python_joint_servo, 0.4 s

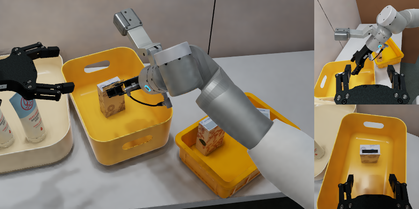R joints 66 25 -52 -79 88 60 -38, 646 -64 170, 66 28 -70, 39 -92 0, 71. L joints -59 38 29 -91 -37 38 -59, 507 55 353, 30 -92 -26, -95 -25 -21, 72. Camera 12 -11 760, 68 -13 -72, -18 -98 1
right.servo_j([1.155, 0.437, -0.912, -1.377, 1.539, 1.045, -0.659])
right.gripper.move(0.071)
left.servo_j([-1.036, 0.663, 0.509, -1.583, -0.647, 0.671, -1.036])
left.gripper.move(0.072)

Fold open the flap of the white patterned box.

finish()
